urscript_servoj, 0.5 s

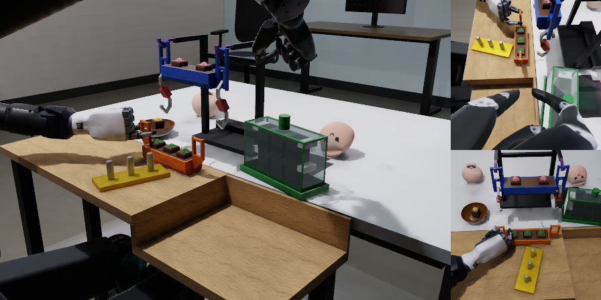R joints -105 -68 118 3 77 6 4, 514 -246 279, 1 70 -71, 100 -1 0, 14, tips -4 99 167, -4 133 183, -15 93 120, -33 96 122, -55 97 119. L joints -30 38 -49 5 129 6 18, 495 112 67, 99 0 -17, 0 -100 1, 46, tips -1 105 160, -1 173 167, 8 104 106, 27 105 107, 46 109 110. Camera -155 -801 418, 67 66 -34, 70 -72 -1
servoj([-1.8341, -1.1888, 2.0646, 0.0574, 1.3353, 0.0968, 0.0771]) # right
rq_move(214) # right
set_thumb([-0.004, 0.099, 0.167]) # right
set_index([-0.004, 0.133, 0.183]) # right
set_middle([-0.015, 0.093, 0.120]) # right
set_ring([-0.033, 0.096, 0.122]) # right
set_little([-0.055, 0.097, 0.119]) # right
servoj([-0.5275, 0.6713, -0.8595, 0.0862, 2.2580, 0.1022, 0.3163]) # left
rq_move(126) # left
set_thumb([-0.001, 0.105, 0.160]) # left
set_index([-0.001, 0.173, 0.167]) # left
set_middle([0.008, 0.104, 0.106]) # left
set_ring([0.027, 0.105, 0.107]) # left
set_little([0.046, 0.109, 0.110]) # left

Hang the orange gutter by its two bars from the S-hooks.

rq_move(202) # right
set_thumb([-0.004, 0.099, 0.166]) # right
set_index([-0.004, 0.132, 0.182]) # right
servoj([-0.5397, 0.6883, -0.8461, 0.0336, 2.2426, 0.0559, 0.2862]) # left
rq_move(255) # left
set_thumb([-0.001, 0.108, 0.159]) # left
set_index([0.000, 0.164, 0.168]) # left
